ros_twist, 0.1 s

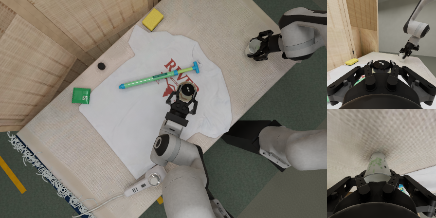R 399 -496 56, 47 27 -84, -50 87 0, 67. L 479 -105 162, 35 -93 -9, -94 -35 0, 53. Camera 469 65 1037, 3 -5 -100, -72 -69 1

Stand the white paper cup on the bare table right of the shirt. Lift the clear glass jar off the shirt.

right_twist: {linear: {x: 0.000, y: 0.000, z: 0.000}, angular: {x: 0.00, y: 0.00, z: 0.00}}
right_gripper: {position: 0.067}
left_twist: {linear: {x: 0.000, y: 0.000, z: 0.000}, angular: {x: 0.00, y: 0.00, z: 0.00}}
left_gripper: {position: 0.036}
